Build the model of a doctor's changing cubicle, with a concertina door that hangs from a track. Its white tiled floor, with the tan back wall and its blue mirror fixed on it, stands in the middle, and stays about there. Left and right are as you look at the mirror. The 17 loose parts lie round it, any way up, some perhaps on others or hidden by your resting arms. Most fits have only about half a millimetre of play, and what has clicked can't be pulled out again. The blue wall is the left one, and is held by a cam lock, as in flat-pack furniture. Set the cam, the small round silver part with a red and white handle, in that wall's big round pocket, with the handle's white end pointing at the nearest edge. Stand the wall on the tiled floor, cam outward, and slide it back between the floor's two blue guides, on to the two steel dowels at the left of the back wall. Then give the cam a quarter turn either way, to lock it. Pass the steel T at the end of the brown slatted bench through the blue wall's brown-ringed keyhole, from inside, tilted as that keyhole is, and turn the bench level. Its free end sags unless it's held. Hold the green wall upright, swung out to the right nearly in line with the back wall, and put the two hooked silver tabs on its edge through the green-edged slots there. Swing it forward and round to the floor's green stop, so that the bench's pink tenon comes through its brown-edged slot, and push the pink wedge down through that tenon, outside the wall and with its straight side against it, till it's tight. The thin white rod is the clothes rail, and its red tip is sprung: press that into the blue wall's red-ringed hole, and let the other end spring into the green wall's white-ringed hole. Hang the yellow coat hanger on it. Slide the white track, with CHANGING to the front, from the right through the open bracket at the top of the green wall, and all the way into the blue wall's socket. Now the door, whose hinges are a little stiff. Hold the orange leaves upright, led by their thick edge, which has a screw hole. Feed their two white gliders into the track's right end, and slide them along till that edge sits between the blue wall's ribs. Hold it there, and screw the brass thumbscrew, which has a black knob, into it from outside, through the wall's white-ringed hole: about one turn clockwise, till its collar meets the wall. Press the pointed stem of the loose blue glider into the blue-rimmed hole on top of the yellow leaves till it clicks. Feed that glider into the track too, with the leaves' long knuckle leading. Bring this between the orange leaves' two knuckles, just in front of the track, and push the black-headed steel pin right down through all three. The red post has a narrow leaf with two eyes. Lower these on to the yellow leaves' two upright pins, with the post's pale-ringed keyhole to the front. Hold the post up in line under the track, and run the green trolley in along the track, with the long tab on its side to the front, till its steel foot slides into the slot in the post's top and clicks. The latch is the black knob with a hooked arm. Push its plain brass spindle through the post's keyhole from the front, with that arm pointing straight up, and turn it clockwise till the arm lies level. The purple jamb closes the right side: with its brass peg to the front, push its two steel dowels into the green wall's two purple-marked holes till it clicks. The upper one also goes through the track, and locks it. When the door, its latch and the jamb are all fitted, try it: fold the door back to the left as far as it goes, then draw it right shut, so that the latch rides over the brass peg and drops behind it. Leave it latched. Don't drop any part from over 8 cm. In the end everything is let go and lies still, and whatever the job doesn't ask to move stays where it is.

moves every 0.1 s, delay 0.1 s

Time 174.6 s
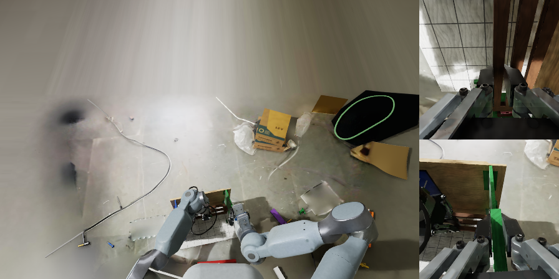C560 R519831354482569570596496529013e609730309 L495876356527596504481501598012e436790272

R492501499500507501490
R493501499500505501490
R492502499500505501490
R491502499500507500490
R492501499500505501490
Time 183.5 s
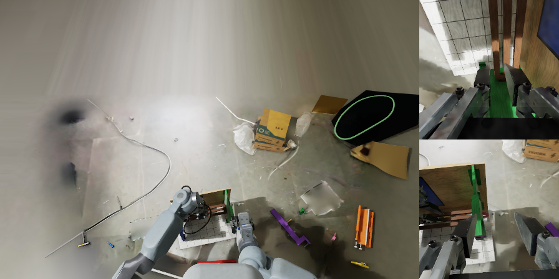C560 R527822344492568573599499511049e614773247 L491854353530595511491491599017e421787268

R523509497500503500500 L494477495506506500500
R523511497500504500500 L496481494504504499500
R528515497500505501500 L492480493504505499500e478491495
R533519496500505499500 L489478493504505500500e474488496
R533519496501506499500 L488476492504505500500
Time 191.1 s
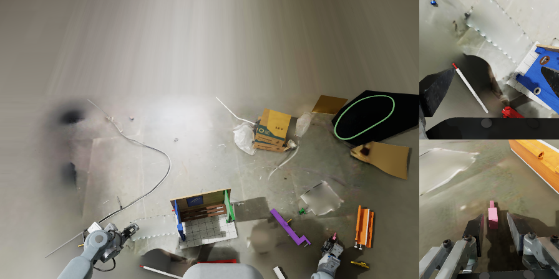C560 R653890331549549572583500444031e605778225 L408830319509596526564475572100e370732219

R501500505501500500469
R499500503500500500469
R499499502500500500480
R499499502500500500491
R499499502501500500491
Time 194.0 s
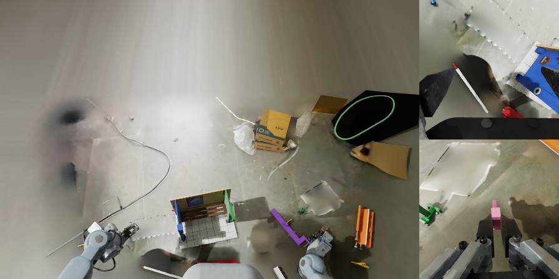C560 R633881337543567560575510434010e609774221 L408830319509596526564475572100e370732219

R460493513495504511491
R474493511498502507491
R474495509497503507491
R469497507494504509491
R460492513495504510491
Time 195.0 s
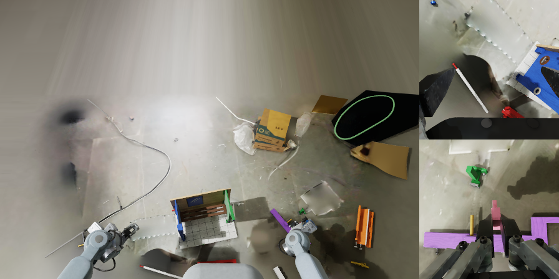C560 R602878346526588540560518422010e602782230 L408830319509596526564475572100e370732219

R476494509497502506491
R470496506494504509491
R468493511496503509491
R470492511496503508491
R467494509494504509491
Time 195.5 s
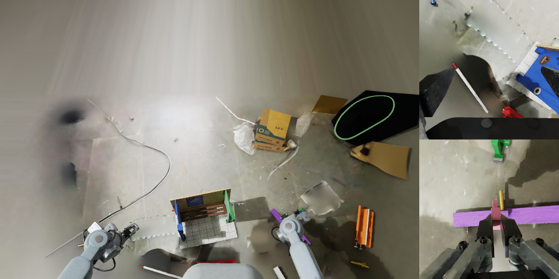C560 R589875349516593533553520418010e595786238 L408830319509596526564475572100e370732219

R467494510495503509491
R469494510494503509491
R467494508493504510491
R464492512494504510491
R479495507496502506491
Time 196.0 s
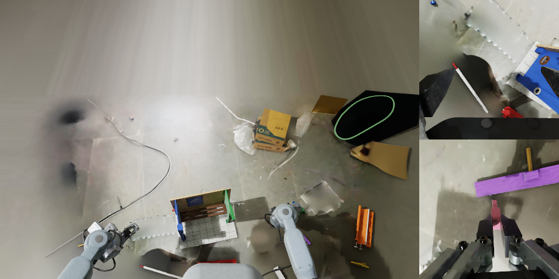C560 R572873354501598522544519412010e587790248 L408830319509596526564475572100e370732219

R478496506496502506491
R472496505494503509491
R462493509493504511491e492499526
R480495507496502506491e503496519
R481496506496502505491
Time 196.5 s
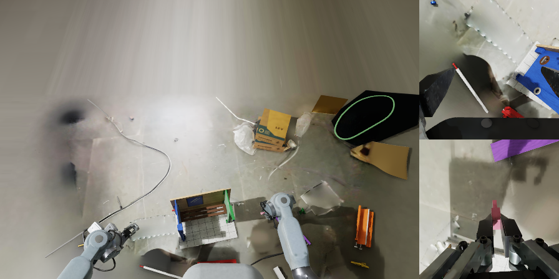C560 R558870358488598514537518409010e583790258 L408830319509596526564475572100e370732219

R472496504493503508491
R462493508493503510491e495495526
R479495507496502506491e508493519
R482496505496502504491
R472495504493503507491
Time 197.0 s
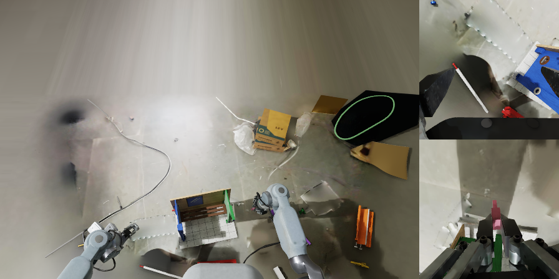C560 R546868360476597506530513405010e582788268 L408830319509596526564475572100e370732219

R462492507493503510491e495492526
R478495506496502506491e508490519
R484497505495502504491
R476497503494502507491
R472495505494502507491e497492520
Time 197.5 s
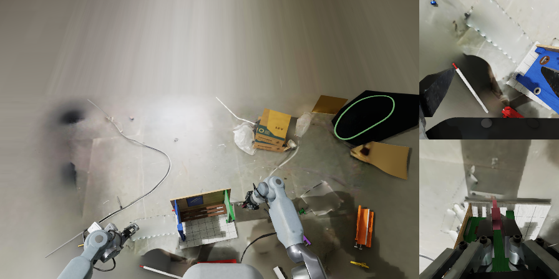C560 R531865364462593498523508403010e581785277 L408830319509596526564475572100e370732219

R480496504495502505491e504490519
R493499503498501502491
R493500501498500502491
R490500500497500502491e506492512
R488498501497500503491e508490513
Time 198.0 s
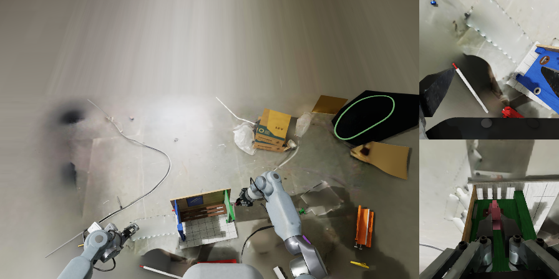C560 R523863365455589494520504402010e580783283 L408830319509596526564475572100e370732219

R494500501498500501491
R495501499498501501491
R493500499498500501491
R491499500498500502491e500495508
R492499500498500502491e501494508
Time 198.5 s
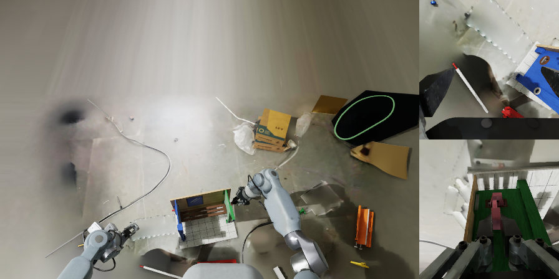C560 R519862366452587492519501402010e581780286 L408830319509596526564475572100e370732219

R498501499
hold
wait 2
R499503497
R498505496
R497506495499499500491
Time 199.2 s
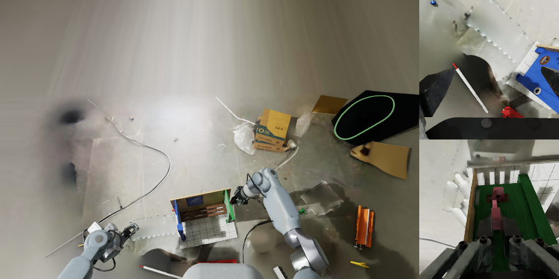C560 R518863366452587491519501402010e581779288 L408830319509596526564475572100e370732219

R497507494
R496507494
R496506495500498501491
R498505495
R499503497
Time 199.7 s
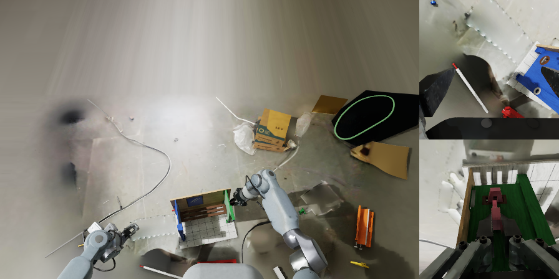C560 R517865364452587490521500402010e580780288 L408830319509596526564475572100e370732219

R499501498
R499501498
R499501498
R499501498
R499501498
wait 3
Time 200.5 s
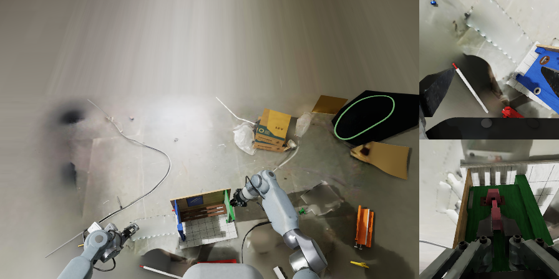C560 R517866364452587489521500402010e580780288 L408830319509596526564475572100e370732219

hold
R499503500
R498505500
R499506499
R501506500
R501505500
R501503499
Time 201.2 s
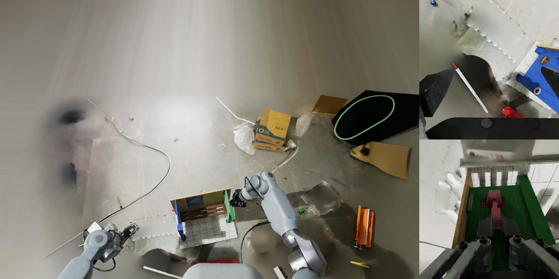C560 R516868364451587489521500402010e579780288 L408830319509596526564475572100e370732219

hold
hold
R501504500
R501508500
R501507500
R501506500
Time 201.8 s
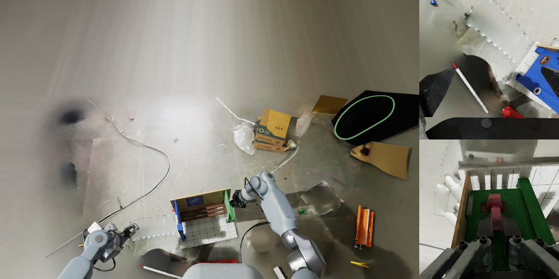C560 R516870364451587490521500402010e578780288 L408830319509596526564475572100e370732219

R500507500
R500507500
R501507499
R500507500
R500508500
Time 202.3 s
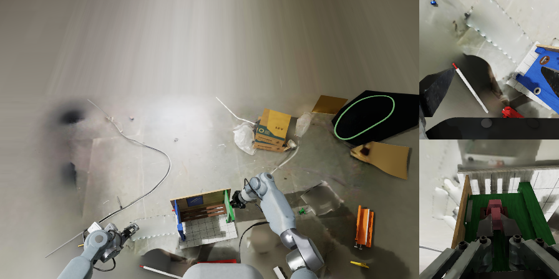C560 R516872364451587489521500402010e577780289 L408830319509596526564475572100e370732219

R501506499
R501506499
R501505499
R501505499
R501505499
R501505499
R501505499
R501505499
R501505499
R501505499
R501505499
R501505499
R501505499
R500503499499500500514
R500501499499500500505
R500501499500500500507
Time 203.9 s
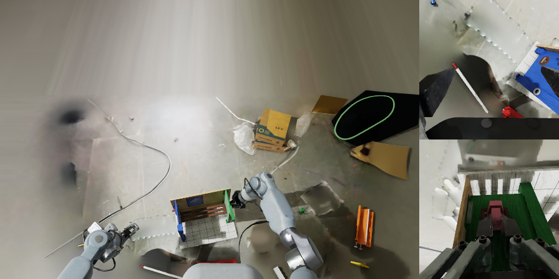C560 R516873364451586488522499402016e577780289 L408830319509596526564475572100e370732219

hold
hold
hold
hold
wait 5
R505492502 L508510492498497497460
